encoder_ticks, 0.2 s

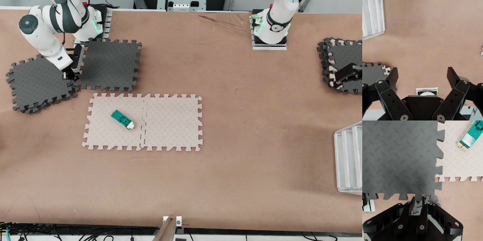R joints 0 -14 5 -170 5 156 -87, 318 -497 95, -1 1 -100, 100 -4 -1, 26. L joints -12 -1 15 -97 0 95 6, 549 547 442, -3 -1 -100, -4 -100 1, 88. Camera 872 45 1041, -32 -2 -95, -2 100 -1
2050,1884,2109,114,2104,3822,1059,26,1916,2039,2216,941,2042,3131,2112,88

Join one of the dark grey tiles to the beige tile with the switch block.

2075,1947,2149,115,2109,3890,1098,0,1916,2039,2216,941,2042,3131,2112,88
